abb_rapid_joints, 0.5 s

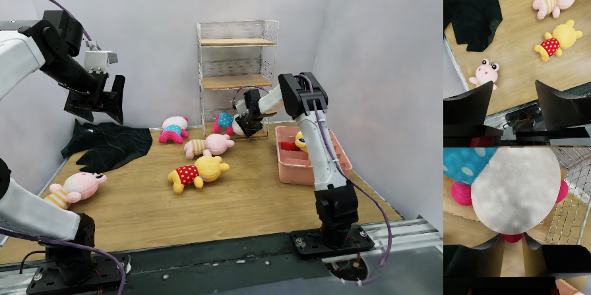R joints 10 133 95 -2 5 -24, 592 -234 33, 76 4 -65, 35 -87 35, 29. L joints -9 62 80 -64 7 8, 251 252 289, 66 -23 -72, -32 -95 0, 81. Camera -367 36 533, 86 -13 -50, -15 -99 0
T_ROB_R: MoveAbsJ [10.0,133.2,95.4,-2.2,5.0,-23.7], vmax, fine, tool0;
T_ROB_R: g_MoveTo 29.0;
T_ROB_L: MoveAbsJ [-9.3,62.1,80.1,-63.9,6.8,7.8], vmax, fine, tool0;
T_ROB_L: g_MoveTo 81.4;

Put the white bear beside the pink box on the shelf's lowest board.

T_ROB_R: MoveAbsJ [9.8,133.7,95.5,-1.2,4.6,-23.8], vmax, fine, tool0;
T_ROB_R: g_MoveTo 61.5;
